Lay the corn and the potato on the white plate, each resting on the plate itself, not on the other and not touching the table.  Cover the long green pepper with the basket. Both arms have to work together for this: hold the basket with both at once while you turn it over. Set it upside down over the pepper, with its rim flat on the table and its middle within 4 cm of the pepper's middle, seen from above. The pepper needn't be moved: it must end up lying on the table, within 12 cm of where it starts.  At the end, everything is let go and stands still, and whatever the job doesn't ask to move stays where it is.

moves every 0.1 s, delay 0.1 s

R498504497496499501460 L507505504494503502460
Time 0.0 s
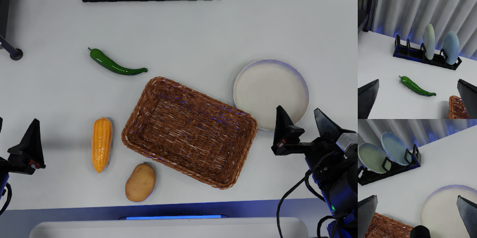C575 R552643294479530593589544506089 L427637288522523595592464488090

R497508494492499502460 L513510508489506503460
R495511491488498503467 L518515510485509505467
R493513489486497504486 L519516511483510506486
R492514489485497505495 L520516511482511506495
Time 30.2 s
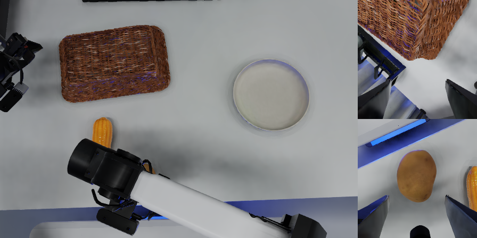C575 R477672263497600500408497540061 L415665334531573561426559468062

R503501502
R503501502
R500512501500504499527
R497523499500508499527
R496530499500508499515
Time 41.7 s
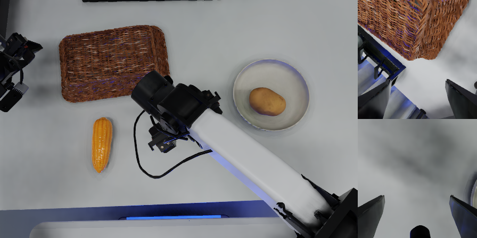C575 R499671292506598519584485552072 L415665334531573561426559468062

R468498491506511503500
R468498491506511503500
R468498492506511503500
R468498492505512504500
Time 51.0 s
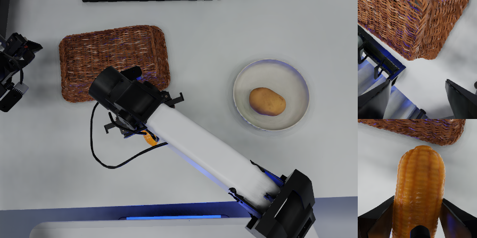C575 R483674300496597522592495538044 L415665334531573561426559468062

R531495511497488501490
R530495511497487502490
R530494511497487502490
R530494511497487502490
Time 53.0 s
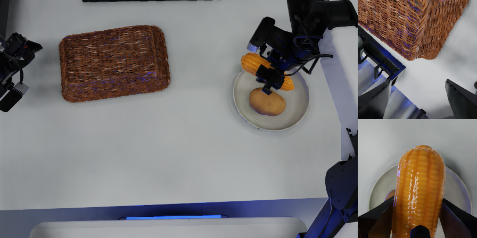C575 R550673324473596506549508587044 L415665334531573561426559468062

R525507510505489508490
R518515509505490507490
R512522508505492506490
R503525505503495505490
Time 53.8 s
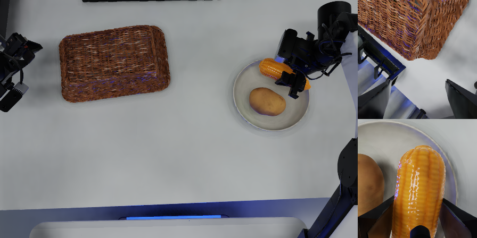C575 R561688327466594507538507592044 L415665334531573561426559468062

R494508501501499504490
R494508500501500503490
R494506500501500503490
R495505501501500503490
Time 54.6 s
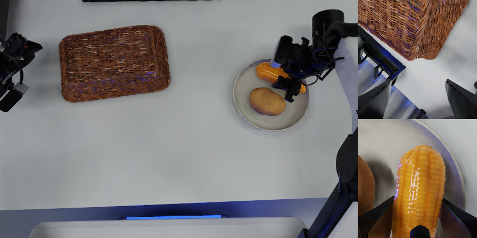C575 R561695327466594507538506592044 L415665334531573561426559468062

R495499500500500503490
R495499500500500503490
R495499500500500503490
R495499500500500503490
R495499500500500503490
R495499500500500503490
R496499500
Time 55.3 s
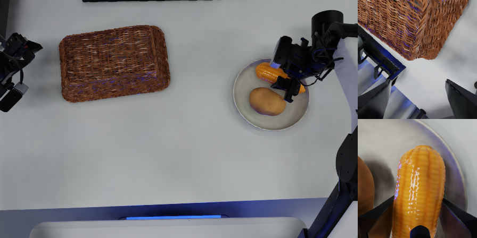C575 R561695327465593507538507592044 L415665334531573561426559468062

R497499500
R498499500
hold
hold
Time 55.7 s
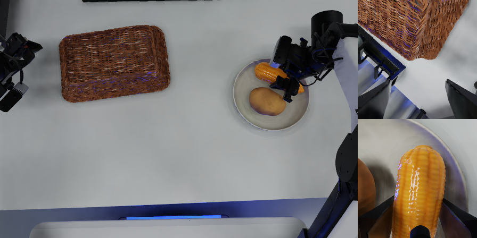C575 R560695327464593507538507592043 L415665334531573561426559468062

hold
R502494499500500500514
R504488498500500500513
R507480498501500500510
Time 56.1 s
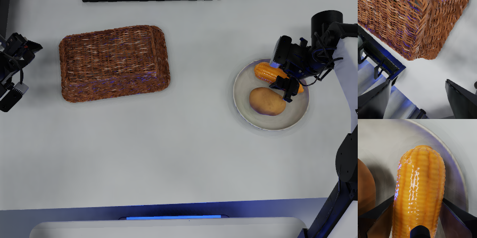C575 R560694327463593507537508592054 L415665334531573561426559468062

R510474497
R512469496
R512467494
R509470485
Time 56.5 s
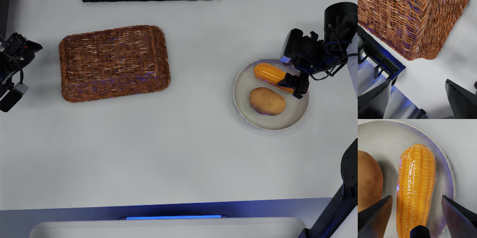C575 R564684327463593509538507592055 L415665334531573561426559468062

R506474476
R503479470
R502483469
R502490480
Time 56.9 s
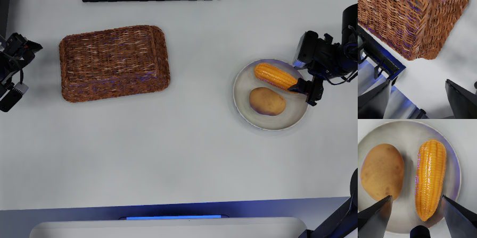C575 R566675317463593508538507592055 L415665334531573561426559468062

R502490483
R501490481
R501488480
R501492488
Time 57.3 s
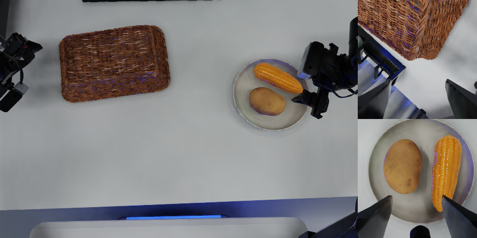C575 R566672311463593509538507592055 L415665334531573561426559468062

R501495490
R502495489
R501493489
R501493490
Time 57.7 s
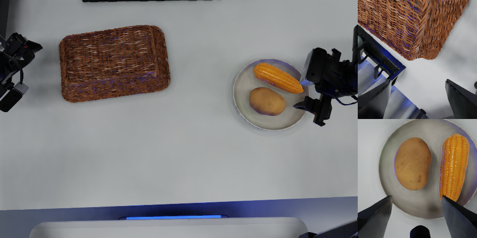C575 R566670307463593509538507592055 L415665334531573561426559468062

R501495491
R501495491
R501495491
R501495493
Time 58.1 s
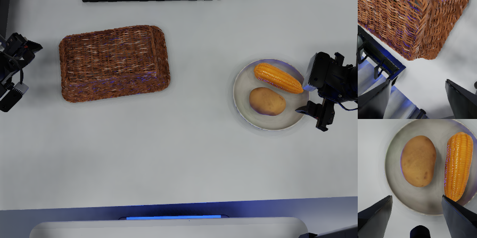C575 R566669305463593508538507592055 L415665334531573561426559468062

R501496495
R501497497
R501498498
R501498498
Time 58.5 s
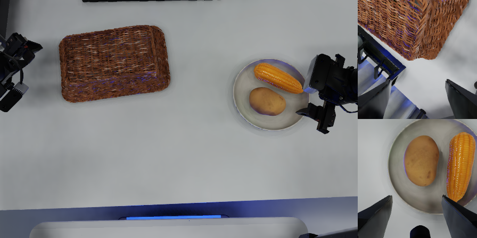C575 R566668304463593508537507592055 L415665334531573561426559468062

R501498498
R501498498
R501498498
R501498498
R500498499
R500499499
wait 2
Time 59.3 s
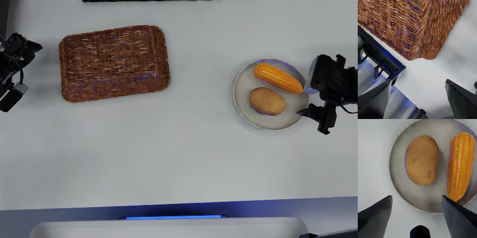C575 R566668304463593508537506593055 L415665334531573561426559468062

hold
hold
hold
hold
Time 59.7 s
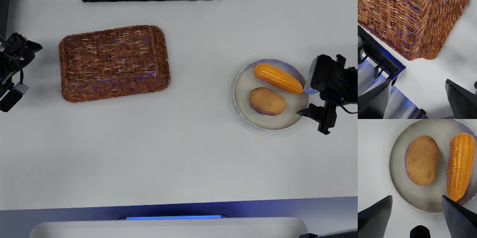C575 R566668304463593509537506593055 L415665334531573561426559468062

hold
hold
hold
hold
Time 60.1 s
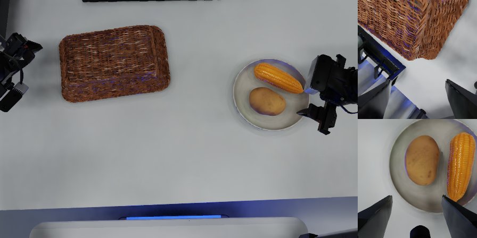C575 R566668303463593509537506593055 L415665334531573561426559468062

hold
hold
hold
hold
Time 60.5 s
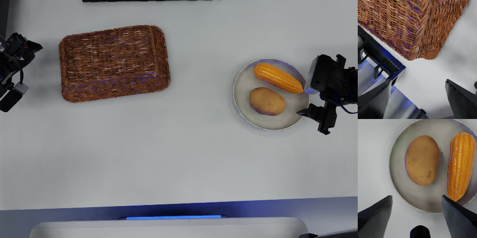C575 R566668303463593509537506593055 L415665334531573561426559468062

done
